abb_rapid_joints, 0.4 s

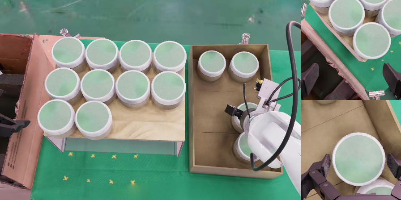R joints 83 -70 -70 64 -145 -73 158, 578 -256 53, 42 -18 -89, -40 -92 0, 96. L joints -125 31 90 -61 72 80 -47, 487 336 298, 33 -32 -89, -69 -72 0, 96. Camera 235 28 969, 39 1 -92, 4 -100 0
T_ROB_R: MoveAbsJ [83.0,-70.0,-69.8,64.0,-145.1,-72.5,157.9], vmax, fine, tool0;
T_ROB_R: g_MoveTo 96.2;
T_ROB_L: MoveAbsJ [-125.2,30.7,89.6,-61.1,71.8,79.7,-46.9], vmax, fine, tool0;
T_ROB_L: g_MoveTo 96.4;

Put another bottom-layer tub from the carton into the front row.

T_ROB_R: MoveAbsJ [82.6,-69.9,-69.9,64.4,-145.7,-72.3,158.4], vmax, fine, tool0;
T_ROB_R: g_MoveTo 69.9;
T_ROB_L: g_MoveTo 96.0;
